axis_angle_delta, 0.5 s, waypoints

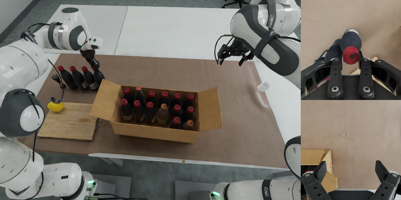R 550 -347 332, 0 -1 -100, -4 -100 1, 88. L 606 389 199, -2 3 -100, -66 -75 -1, 32. Camera -7 -3 871, 52 5 -85, 7 -100 -1

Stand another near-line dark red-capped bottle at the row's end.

left position: 0.1 -0.2 -0.3; rotation: -0.85 -0.45 0.28 1.7; gripper: 0.0
